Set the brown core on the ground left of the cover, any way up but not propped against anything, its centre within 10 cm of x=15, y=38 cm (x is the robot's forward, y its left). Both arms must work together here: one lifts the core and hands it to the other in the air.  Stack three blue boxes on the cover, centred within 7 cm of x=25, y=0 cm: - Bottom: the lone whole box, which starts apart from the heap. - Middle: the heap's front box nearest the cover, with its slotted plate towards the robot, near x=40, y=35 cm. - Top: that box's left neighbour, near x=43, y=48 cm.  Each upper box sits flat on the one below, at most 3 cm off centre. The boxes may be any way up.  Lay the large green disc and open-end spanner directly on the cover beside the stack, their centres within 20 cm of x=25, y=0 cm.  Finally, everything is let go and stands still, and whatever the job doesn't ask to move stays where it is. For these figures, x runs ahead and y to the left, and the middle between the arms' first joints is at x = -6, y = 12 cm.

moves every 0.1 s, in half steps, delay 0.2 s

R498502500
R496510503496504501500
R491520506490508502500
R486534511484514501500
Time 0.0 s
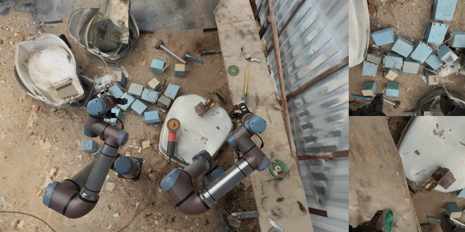C572 R601806351502588547401496512088 L417800372506586550401500512087

R481546516480520500500
R474556524477526499500
R467562529474532495500
R460564535476536491500
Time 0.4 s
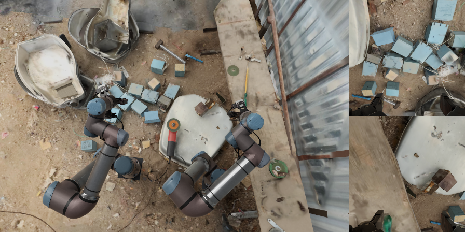C572 R600809352504591542401497517088 L417800372506586550401500512087

R455564540479538486500
R448562546484538481500
R445556548489538478500
R441550549495536477500
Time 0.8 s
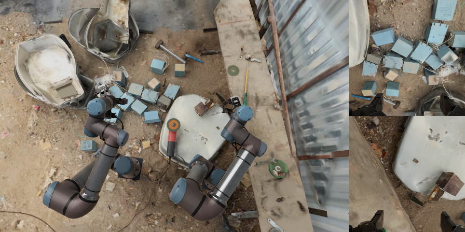C572 R595817356512594531405502531088 L417800372506586550401500512087

R440542545499534476500
R443534541504530479500
R450526535504524481500
R461518527505518487500
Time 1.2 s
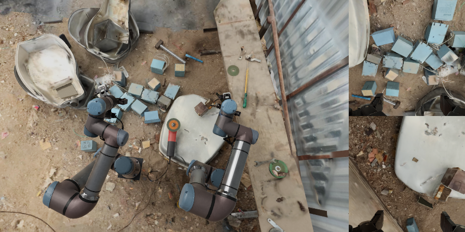C572 R589823362525594525411512544088 L417800372506586550401500512087

R473512518504512491500
R484508510503506495500
R491504504
R496504501
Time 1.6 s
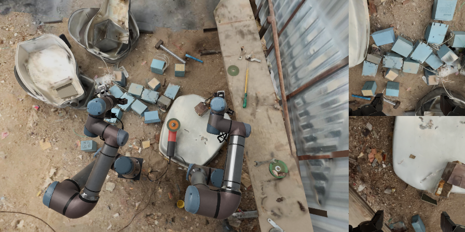C572 R583825365533591524416517552088 L417800372506586550401500512087

hold
hold
R496512511500502500500
R485538536502508500500
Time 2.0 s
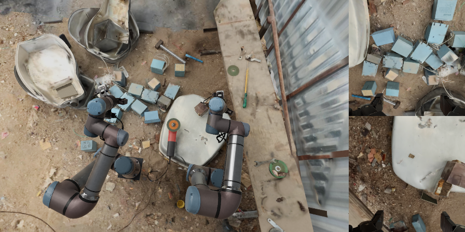C572 R583826366534591524417517553088 L417800372506586550401500512087

R465580569506514501500
R439630599511522502500
R410678617517530505500
R384716618522534506500
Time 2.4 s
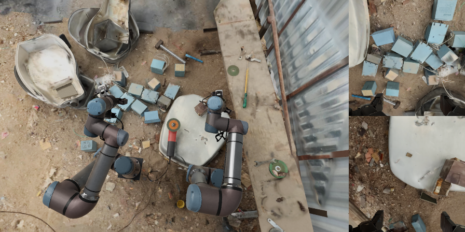C572 R581830369534591524418516555088 L417800372506586550401500512087

R402676590517528505500
R393686574517528505500
R391682554517526505500
R394676539517524505500
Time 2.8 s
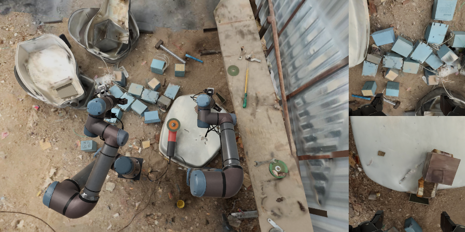C572 R570852383536590527426510566088 L417800372506586550401500512087

R409646525515520503500
R437602513511514502500
R462562506506508501500
R480532502
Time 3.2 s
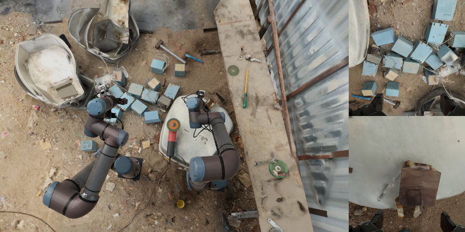C572 R558872389537588529432504574088 L417800372506586550401500512087

R492516500
R496508501
hold
hold
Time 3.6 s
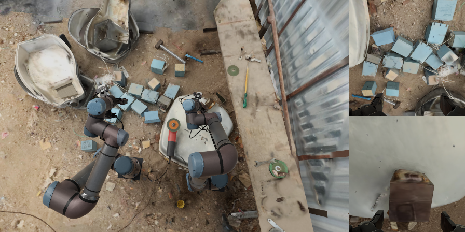C572 R554878389538588530434503575088 L417800372506586550401500512087

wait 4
R517528511498504500500
R545586527498512498500
R560616534498516498500
R553604530498514498500
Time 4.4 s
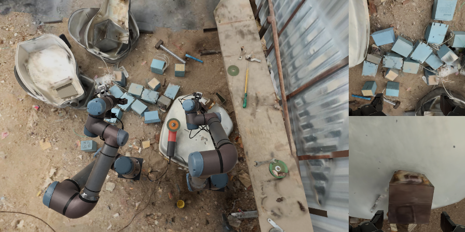C572 R555880390538588529435503576088 L417800372506586550401500512087

R539574520498510498500
R522544510498506498500
R511522504
R504510501
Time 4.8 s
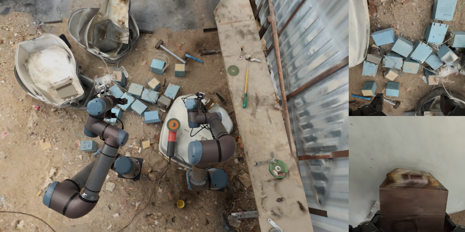C572 R560891393540588526439504579088 L417800372506586550401500512087

R502504502
hold
hold
hold
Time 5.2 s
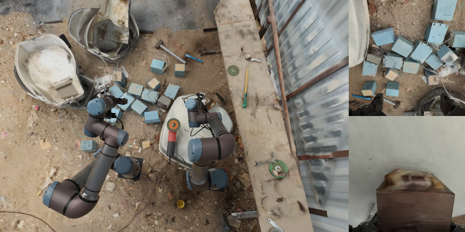C572 R561893393541588525440505580088 L417800372506586550401500512087

hold
R500498500500500502460
R500498500500500502460
R500498500500500502460
hold
